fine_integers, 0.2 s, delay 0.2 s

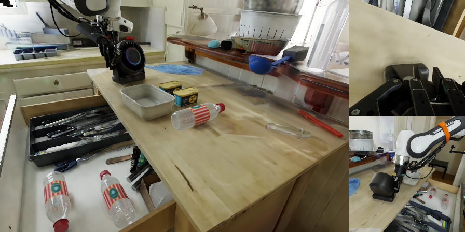R 629 161 87, 7 26 -96, -6 96 26, 24. Camera 192 -631 312, 65 59 -47, 69 -72 4
62877,16077,8718,-709,30362,4062,2400

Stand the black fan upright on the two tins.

63315,16014,10932,-723,30189,4052,0
